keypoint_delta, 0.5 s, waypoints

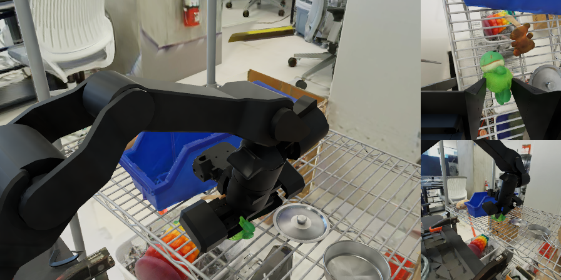R 41 444 456, -12 94 33, 81 -10 58, 31. Camera 509, 0 54 84, 100 0 0

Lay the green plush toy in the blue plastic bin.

R383373613623478558573469514
